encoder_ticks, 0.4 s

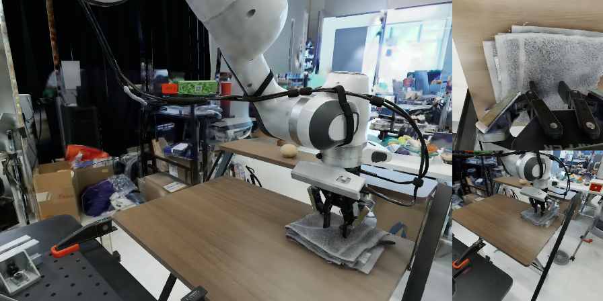R joints -7 67 -2 -68 5 142 -12, 758 -115 32, 11 1 -99, 0 100 1, 42. Camera 186 -344 373, 67 69 -27, 72 -70 0
1963,2812,2022,1271,2109,3662,1907,42

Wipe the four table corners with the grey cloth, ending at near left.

1979,2841,2003,1303,2104,3656,1928,42
